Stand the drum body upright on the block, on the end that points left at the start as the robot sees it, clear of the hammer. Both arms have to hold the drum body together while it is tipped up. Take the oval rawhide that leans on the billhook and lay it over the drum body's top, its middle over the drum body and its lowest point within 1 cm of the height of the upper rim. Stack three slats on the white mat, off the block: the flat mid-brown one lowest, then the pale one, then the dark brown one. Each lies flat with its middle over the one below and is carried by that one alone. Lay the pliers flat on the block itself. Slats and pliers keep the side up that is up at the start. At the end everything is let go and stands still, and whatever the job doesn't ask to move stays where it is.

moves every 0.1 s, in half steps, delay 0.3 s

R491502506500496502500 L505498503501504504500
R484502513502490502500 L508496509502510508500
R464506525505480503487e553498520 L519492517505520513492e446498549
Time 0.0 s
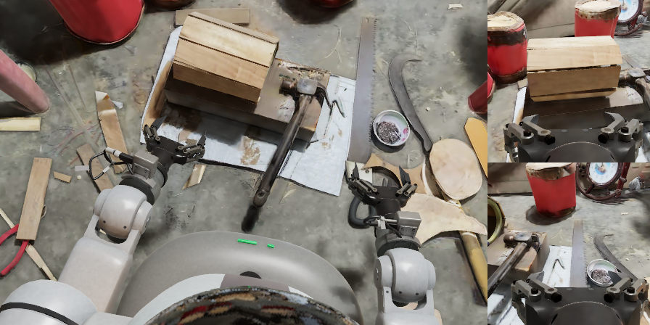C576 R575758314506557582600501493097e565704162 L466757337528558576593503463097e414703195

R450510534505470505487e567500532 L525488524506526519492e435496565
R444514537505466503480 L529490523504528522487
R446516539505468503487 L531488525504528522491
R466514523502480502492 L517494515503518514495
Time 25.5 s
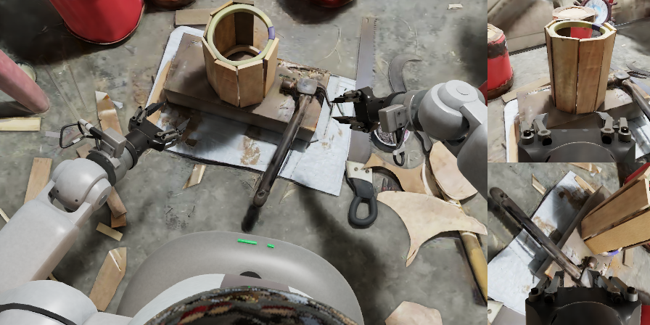C576 R549751342449581531475452584034e625656243 L460752342546558567583499444069e381688215

R566540473505512507500 L482504499494498503500e479478518
R549528478503508506500 L488502500496500503500e477476519
R545528479505510503495 L496502499
R551532480509514504495
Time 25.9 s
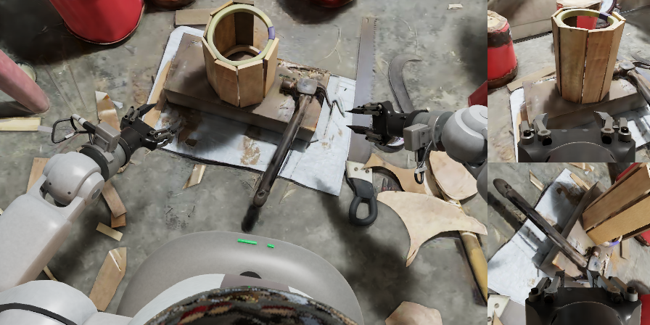C576 R559756338446575537483447583033e629657235 L455753342543563565584499445069e378686216

R561542468507516503500
R544530477504512501500e505510464 Le486484513
R541528478506514499500e503510463 Le483480516
R548526485510522500500
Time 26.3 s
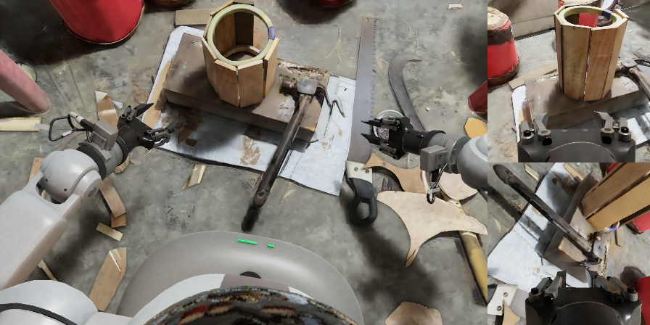C576 R569762335446571545492442581029e630658227 L454753342542564564583500445069e376683219

R554536473508522498500
R552538472509524496500
R552542472509528494500 Le485482515
R535534471506520497500 Le483480518
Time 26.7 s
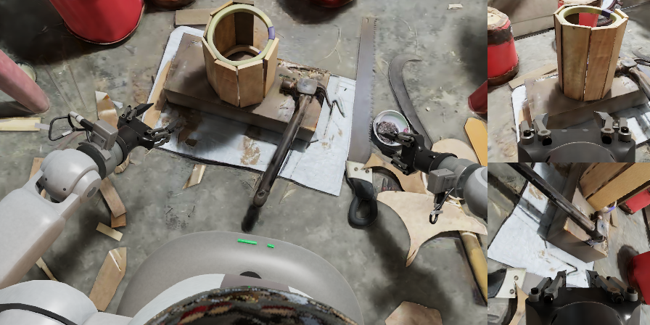C576 R579768331453569556502438578029e631659220 L454753342542564564583500445069e374681221

R534532475507522495500
R546536477510532490500
R522528475503518495500
R516528479503518495500
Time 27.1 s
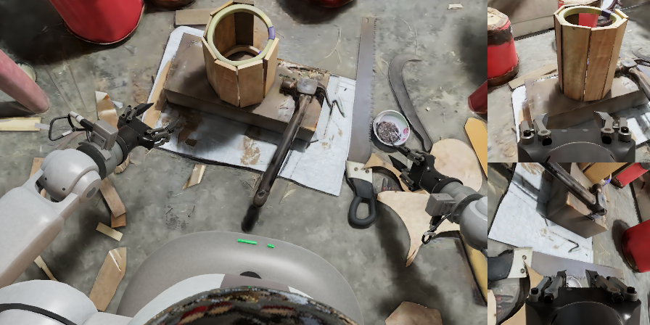C576 R590776326467566568513432572029e632660214 L454753342542564564583500445069e373679222

R536528485508530490500 Le487482515
R529542472508532490500 Le487482515
R528538476510532490500
R533540479508534488500
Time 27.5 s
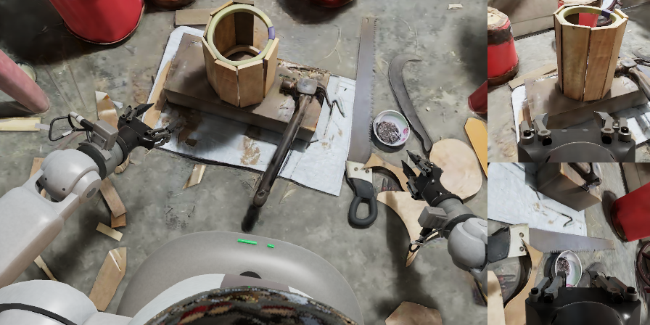C576 R599781323486563576522427565029e631663212 L454753342543564564583499445069e372679223

R535540479508534488500
R531538482510534490500e463566489
R535540481510534488500e457570488 Le490486512
R535536483510534488500 Le490484512
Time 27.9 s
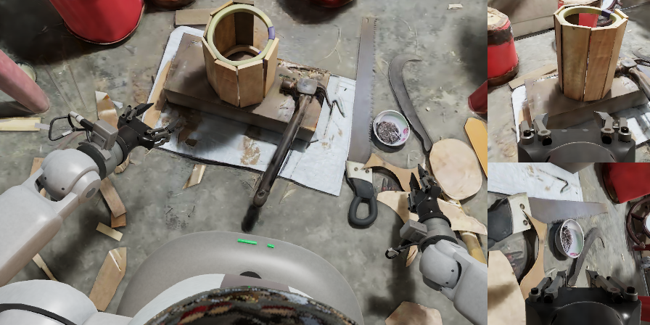C576 R609789317511558580530421553029e627672210 L454753342542564564583500445069e371677224

R530532488508530490500
R519526490505520495500
R515520493505516495500
R519516492505516493500
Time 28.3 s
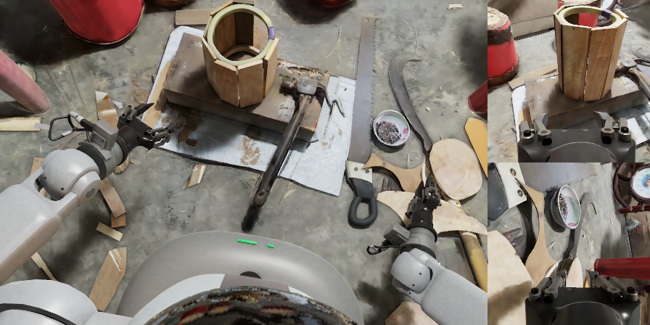C576 R617796313536550578534415539029e619684209 L454753342542564564583500445069e370676225

R513518491503514495500
R509514494504512497500
R509512494502510498500 Le492488510
R504510497502508498500 Le492488510
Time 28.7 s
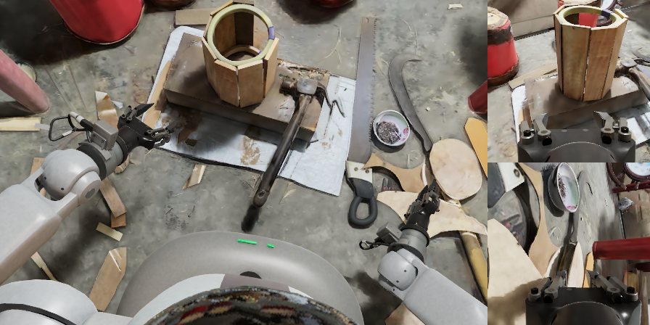C576 R622800310547546575534412532029e613692209 L454753342542564564583500445069e370675226

R506506497502508498500
R505510495502508498500
R507510495504508497500
R504508497502506498500
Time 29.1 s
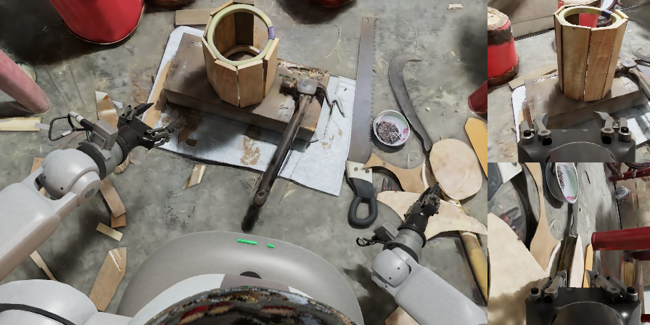C576 R624802309553544572534411529029e609695210 L454753342542564564583500445069e369674227

R498504500
Re502498510
Re504496509
R494500501
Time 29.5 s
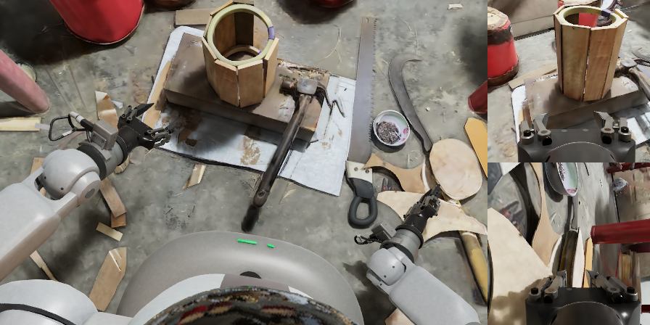C576 R626803308557542570534410526029e607698210 L454753342542564564583500445069e369674227

hold
hold
hold
hold
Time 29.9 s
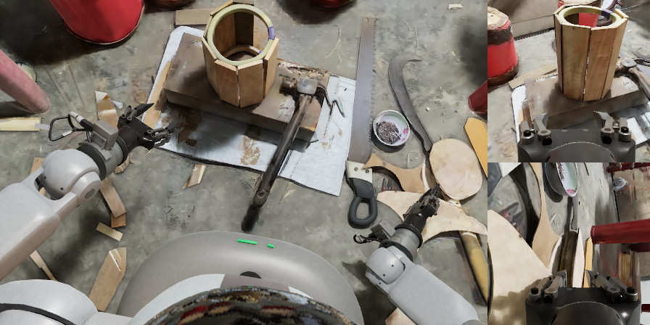C576 R625803309558542570534410526029e607698211 L454753342542564564583500445069e369674227

hold
hold
R507502507
R516506511
R528516521
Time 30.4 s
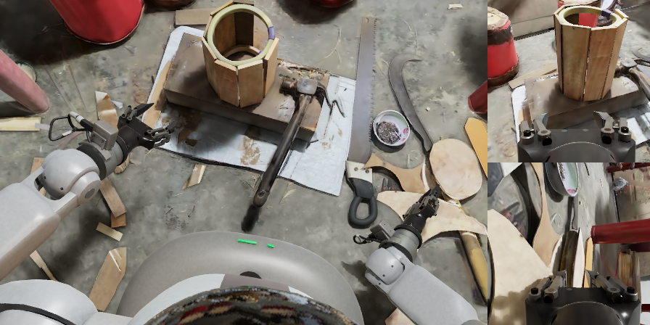C576 R625804308558542570534410526029e607698211 L454753342542564564583500445069e369674227

R532522528
R525516526
R516512517
R505510507
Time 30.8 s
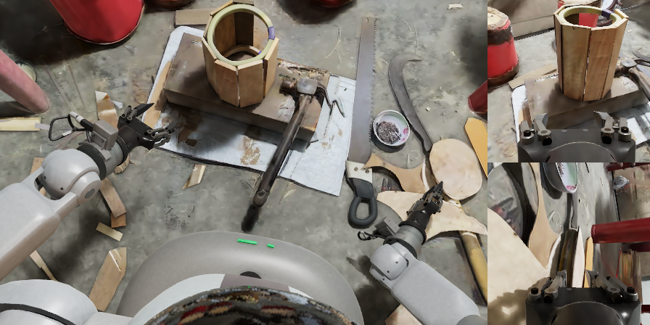C576 R629805312557542570534410526029e606698213 L454753342542564564583500445069e369674227

R503506504
R500504502500500500471
R498502502500500500471
R498500500500500500482
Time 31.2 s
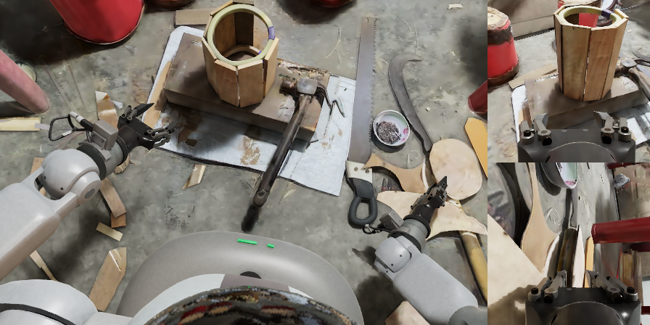C576 R632807315558542570534410526029e604699217 L454753342542564564583500445069e369674227

R498504498498500502492
R498504498498500502492
R498504498500500502492
R498492498
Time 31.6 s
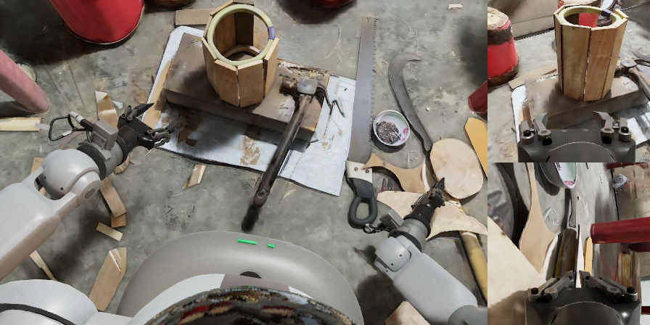C576 R633807315558541570534409525008e604699217 L454753342542564564583500445069e369674227

R498482498
R500458498
R502438498
R504444499500500500494
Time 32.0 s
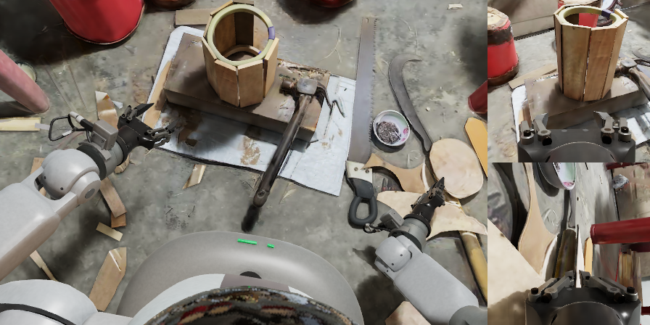C576 R632806315558541570534409525008e605698216 L454753342542564564583500445069e369674227

R502460502
R504476501
R507486503
R506492501
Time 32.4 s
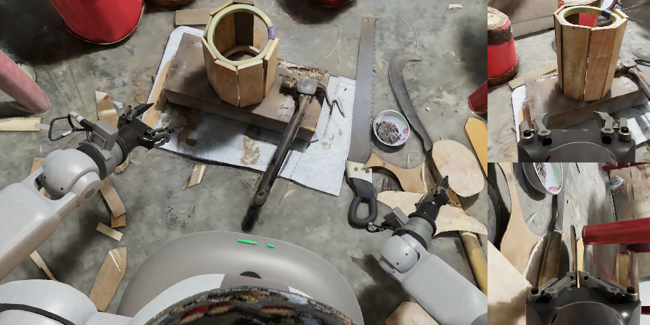C576 R631798315557543570535410526005e611693213 L454753342542564564583500445069e369674227

R506492501
R506492501
R506492501
R504494501
R502496502
hold
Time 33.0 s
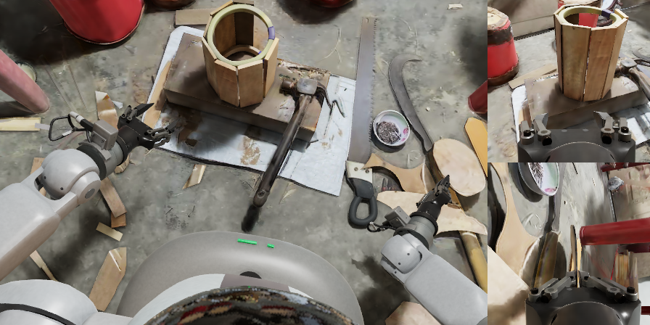C576 R632796315557543570535410526005e612692212 L454753342542564564583500445069e369674227

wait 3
R491492504502496500496
R483486507504492499496
R461470518506482499496
R443456523508474498496
R428442530510468498496
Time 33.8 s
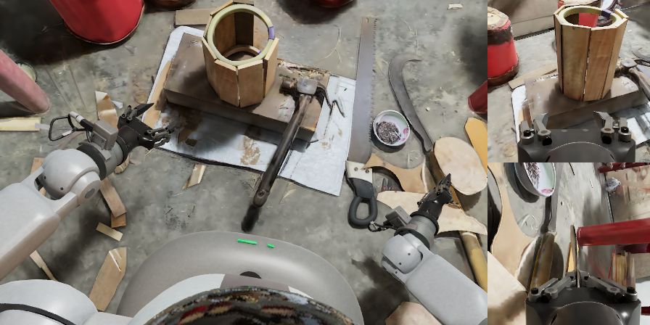C576 R631794316557541571534409525005e613691212 L454753342542564564583500445069e369674227

R423436533510464498496
R419436534510462500496
R421436532510462498496
R423436531510464498496
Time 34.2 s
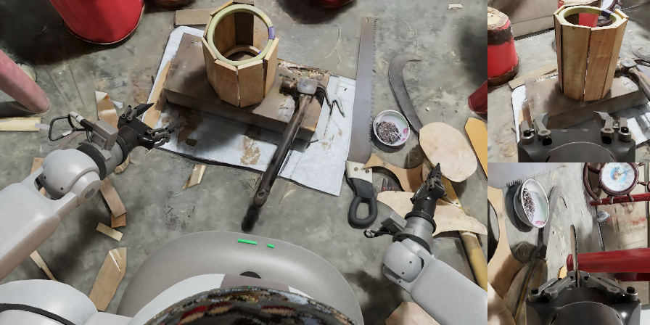C576 R619784321542535584527407525005e617686211 L454753342542564564583500445069e369674227

R421438532510464500496
R421438532510464498496
R422438529510464498496
R421436532510464498496
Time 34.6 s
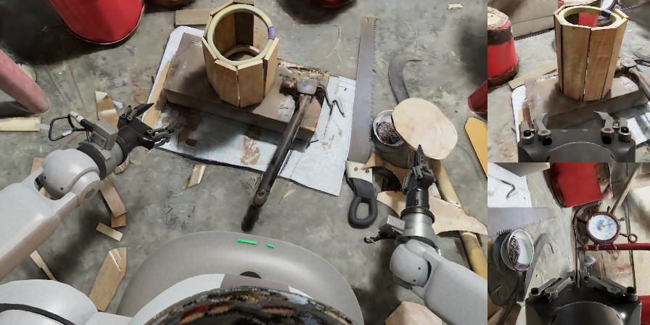C576 R602769329518527594520405524005e623679212 L454753342542564564583500445069e369674227

R423436531510464498496
R423436531512464498496
R423438531512464498496e505486507
R421440532510464498496e504490511
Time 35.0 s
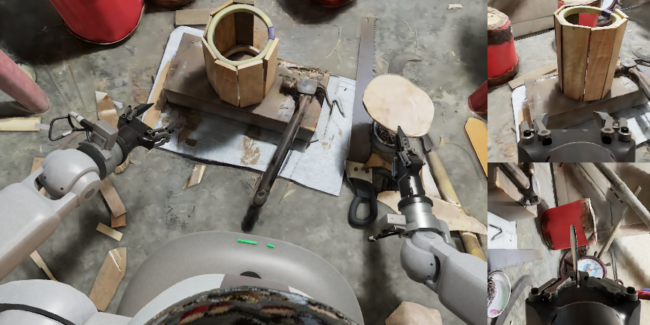C576 R586755337492519598512403520005e626673214 L454753342542564564583500445069e369674227

R424434537510464500496
R422432539512464498496
R422442539512466498496
R427456532508470498496
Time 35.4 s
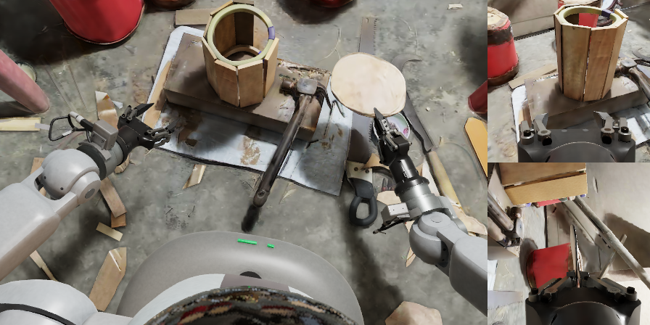C576 R568742343466512593506401515005e627670217 L454753342542564564583500445069e369674227

R436466529506474499496
R442470525506474499496
R465486517504486499496
R463488519504488499496e488516521
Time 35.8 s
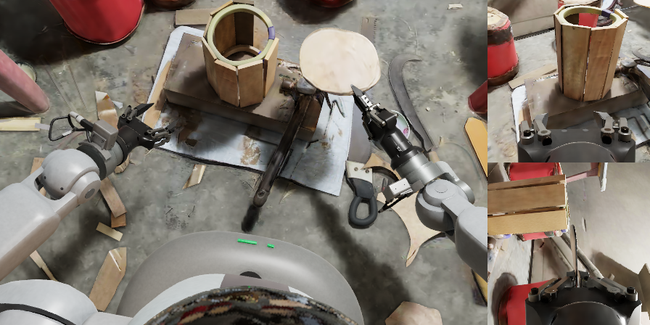C576 R553730350445505584503400508005e627669224 L454753342542564564583500445069e369674227

R445484523504480497496e482518532
R437470533506476499496
R462478526506486501496
R460492524504486499496
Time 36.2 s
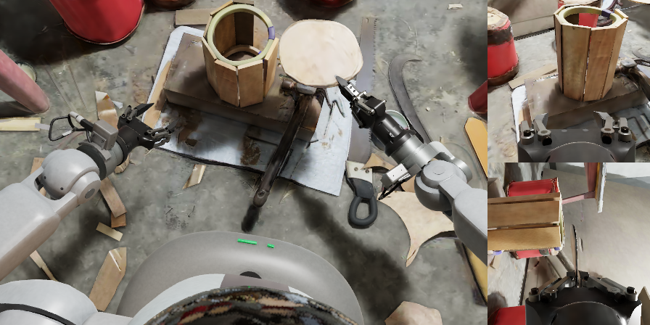C576 R544726353434503575501400505005e625670230 L454753342542564564583500445069e369674227

R442498525502480498496
R431490534504480499496
R453498521502486500496
R453512521500488500496
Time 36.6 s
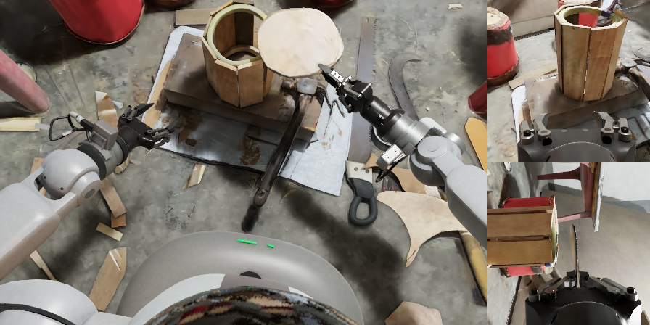C576 R534722359425501566500400502005e621672238 L454753342542564564583500445069e369674227

R444522527500486500496
R434520529500486500496
R453516521500490498496
R463514517500492500496
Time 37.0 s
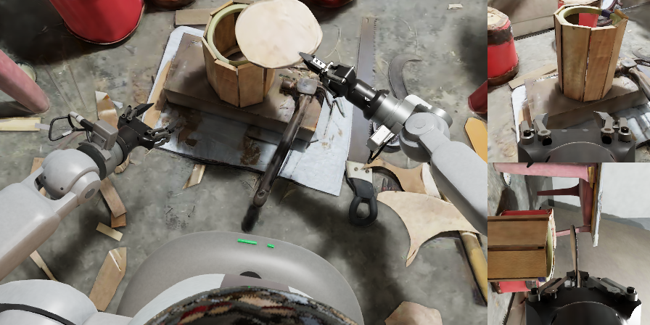C576 R524721364418500558500400500005e615675247 L454753342542564564583500445069e369674227

R465516517500492500496
R464516515500492498496
R472512514500494498496
R478510510
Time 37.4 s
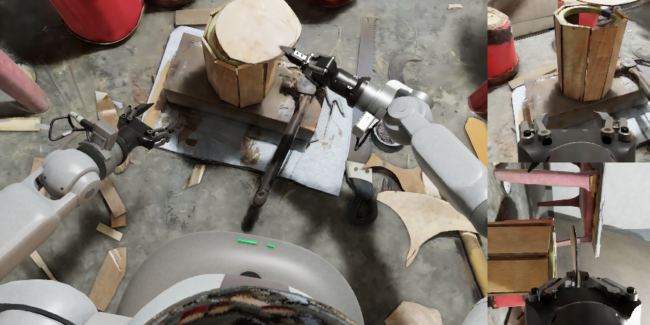C576 R515724368415500552500400500005e607677256 L454753342542564564583500445069e369674227

R481510508500496500496
R486506503
R489508504e490490520
R487508505498496498496e486488523
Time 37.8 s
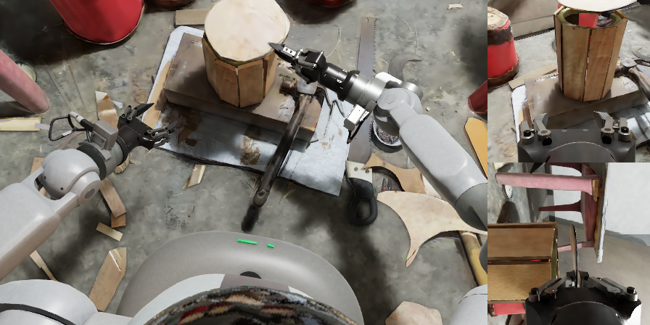C576 R510726371413500549500400500005e602679260 L454753342542564564583500445069e369674227

R482512503500494498496
R483510505
R488508502
R494504499
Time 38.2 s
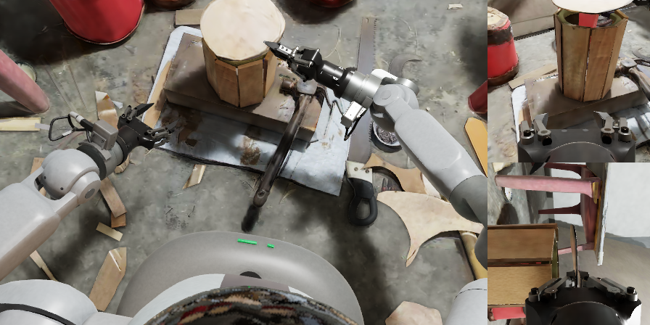C576 R508726372412500547500400500005e600678263 L454753342542564564583500445069e369674227

R498504498
R498506498
R498504498
hold
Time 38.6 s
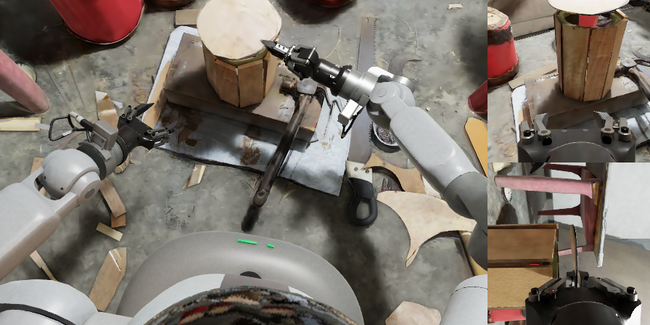C576 R506727372412499547500400499005e598678265 L454753342542564564583500445069e369674227

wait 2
R500506498
R502512498498498498496
R504520497
R508524498
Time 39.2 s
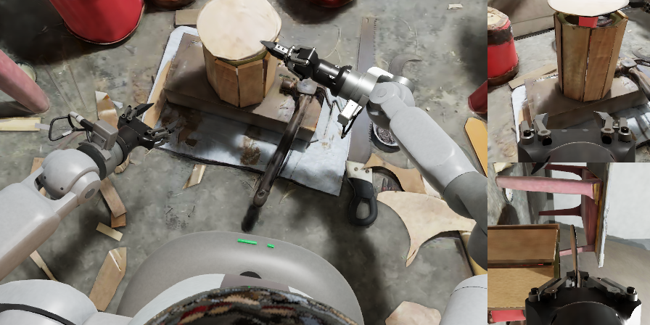C576 R506727372412500547500400499005e597678265 L454753342542564564583500445069e369674227

R506522497500502498496
R504520497e497494507
R502508500497500494514e510480508
R502504500493498487505
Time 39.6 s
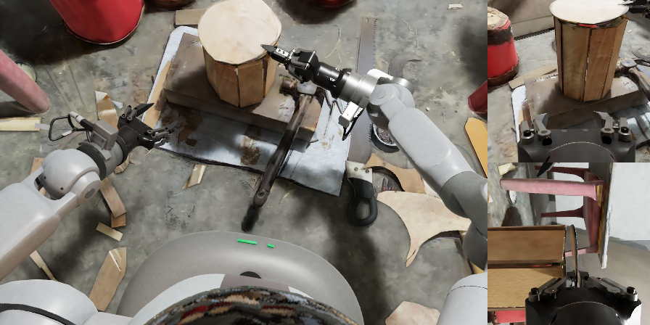C576 R507731372411501546499400500005e596679265 L454753342542564564583500445069e369674227

R502498500490500480507
R504498497486500472500
R507496495486500470500
R509494494486500472500
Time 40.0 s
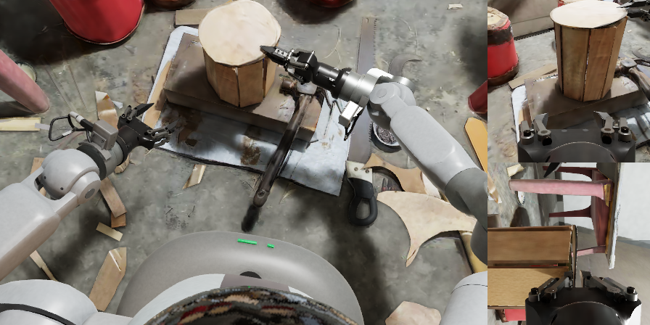C576 R507733372411508546493400504010e599675266 L454753342542564564583500445069e369674227

R512494489490500481500
R517492491496500491500
R524502487
R526502489e515482495
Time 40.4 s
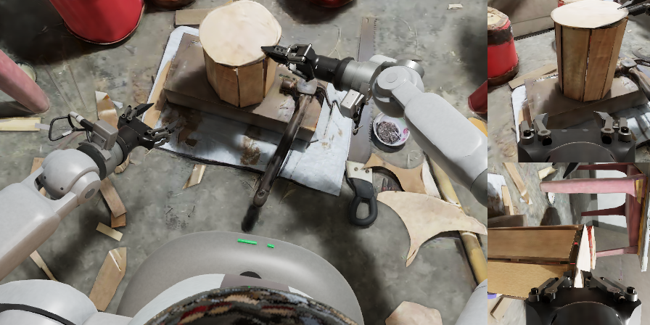C576 R508733371416531544473405514013e606666266 L454753342542564564583500445069e369674227

R519502494e510484500
R515502495
R515500493
R517496495
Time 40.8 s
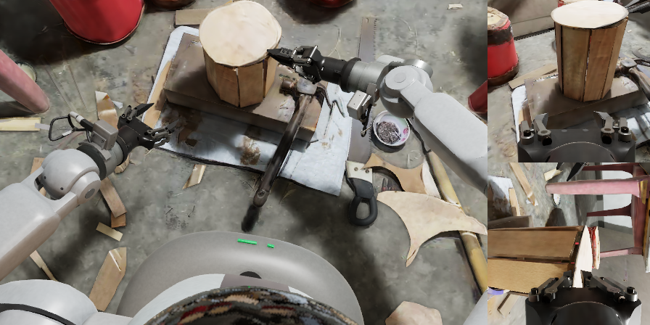C576 R511733369416534543470406516013e609663264 L454753342542564564583500445069e369674227

R517496495
R517498493
R517498493
R511498496
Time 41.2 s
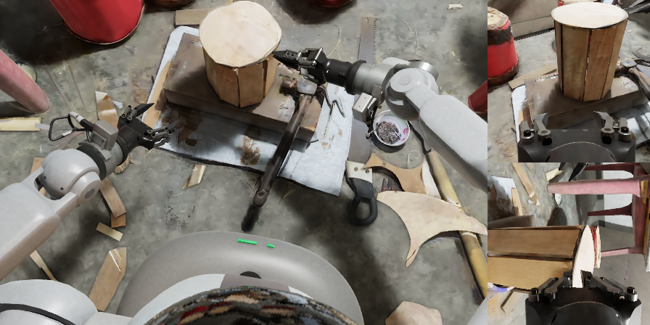C576 R514733368417534543470406516013e610662263 L454753342542564564583500445069e369674227

R504498499
hold
hold
R512496498500502498509 L492508502500496500500
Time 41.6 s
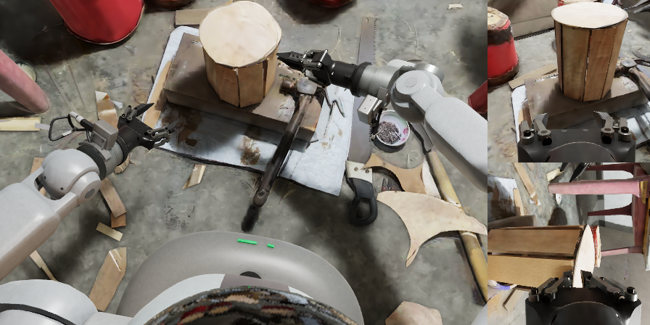C576 R516733367417534544470406516013e612661262 L454753342542564564583500445069e369674227

R521492494500504498509 L484518503500494502500
R539486490497508496528 L469536506498488502500
R550484486497510494524 L455552509496482503500
R541484490499508496516 L464540505496486503500
R535486489498508498527 L465540507496486503500
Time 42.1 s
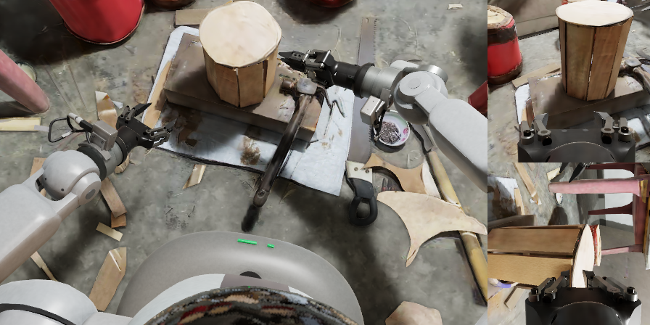C576 R518732366418535545469406517024e614660260 L452755343540564565585500448069e370675226

R537486489498508498523 L457546510496484503500
R543484490497510496516 L449558510496480503500
R529488494500506498500 L467536506498486502500
R527486493500506498522 L468538504496486501500
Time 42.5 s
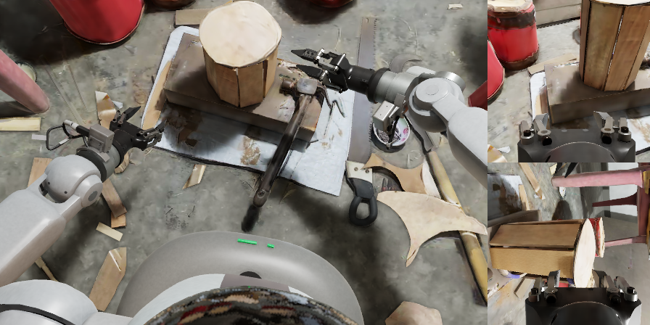C576 R526729363421538548468408520056e619656255 L444764344531567568590501457069e372679224

R535486491497508496522 L459546510496482503500
R543482490499508496515 L449558510494478503500
R527488495 L470536504496486501500
R518492497500504500510 L468536504496484501500
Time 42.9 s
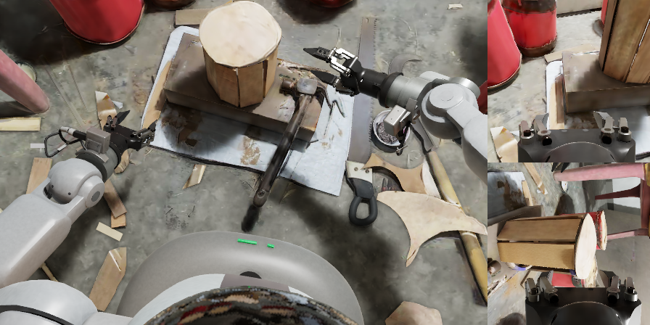C576 R532727361425541552467409523077e623653250 L436773346522568570595502468069e376684223

R516492497498504498509 L459546508494476503500
R520492496500504498507 L456550506494476503500
R512492500 L460552504494474501500
R506496501 L454556505492470502500
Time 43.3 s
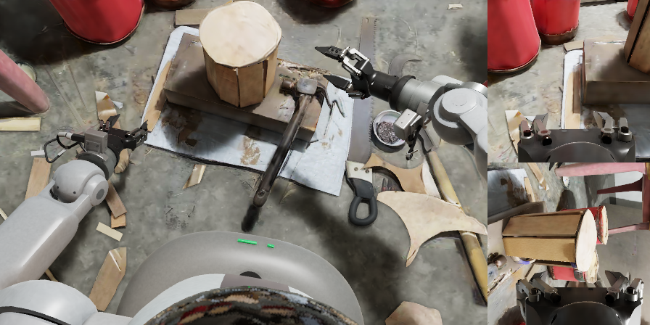C576 R537725360427542554466409525091e626651246 L428781348511571570598503481069e381690222

L466544504494478501500
L462542505494476501500
L456546504492472502500
L466540504494478501500
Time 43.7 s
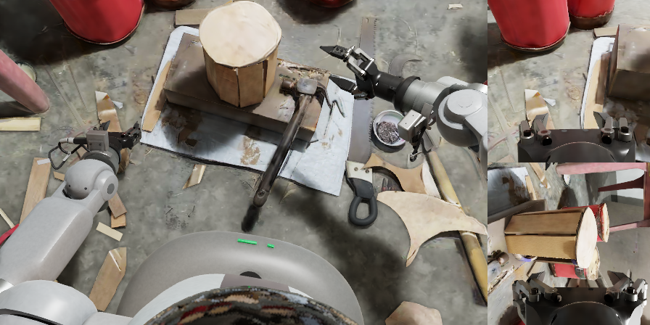C576 R539724359428542555466409526095e627650244 L419792348497574567600504500069e389697222

L471532506496482501500
L474530503496482501500
L478524502496484501500
L482520501498488500500
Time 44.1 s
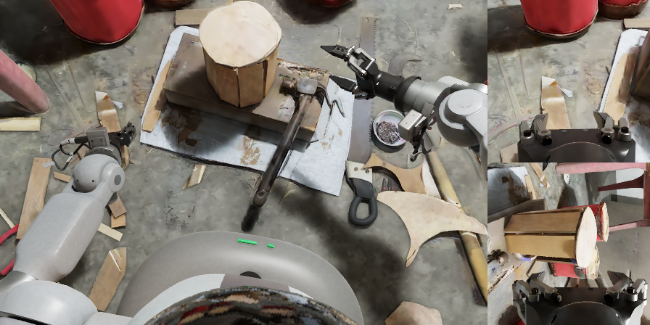C576 R539724360428542555466409525095e627650244 L412800349486576563599505516069e396703224

L486516503498490500500
L488514500498492500500
L490512502498494498500
L490512500498492500500
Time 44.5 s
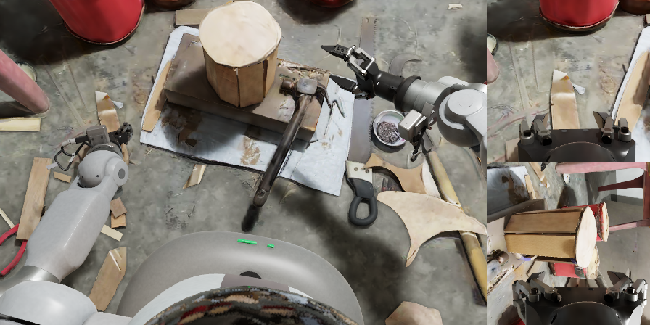C576 R539724360428542555466409525095e627650244 L408804350479577560597506525069e400706226

L490512502498492500500
L494512501498494498500e502502512
L492506502
hold
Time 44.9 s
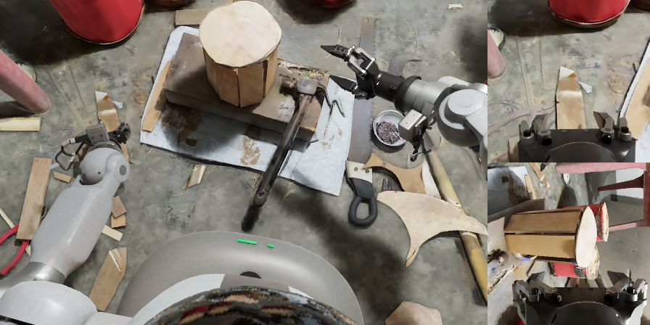C576 R539724360428542555466409525095e627650244 L406806350476578557595507530069e402707228

hold
hold
L502508500
L502516498
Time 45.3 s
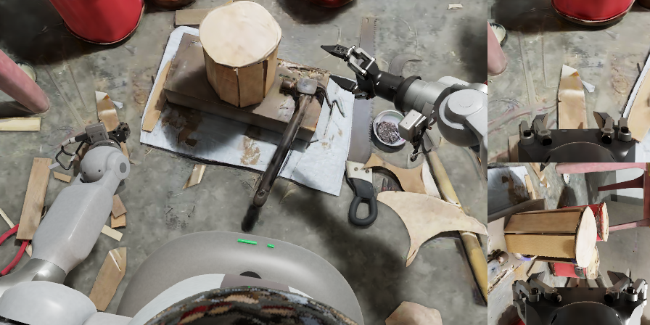C576 R539724360428542555466409525095e627650244 L405808350475579556595507532069e403707229

L502532498
L502546498
L501538496
L501526494
L502514500
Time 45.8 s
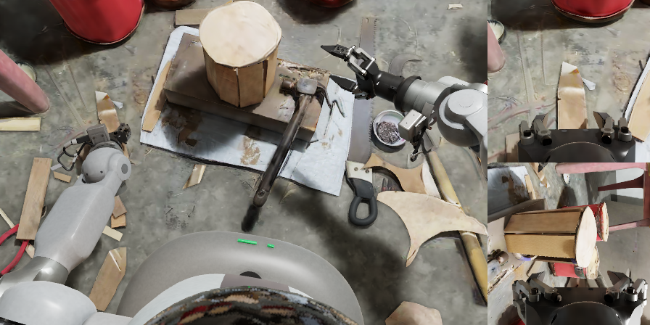C576 R539724360428542555466409525095e627650244 L405812351475579557594507532069e404708231

L504508499
L504502499500500500460
L504502499500500500460
L502500500500500500460
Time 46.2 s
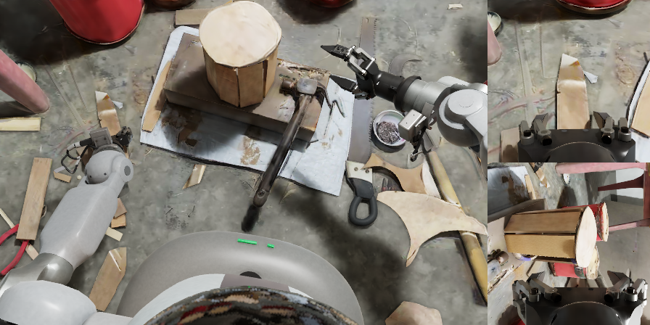C576 R539724360428542555466409525095e627650244 L404816350475579556594507532069e405709232

L502500500500500500460
L502500500500500500460
L502500500500500500460
L502490500
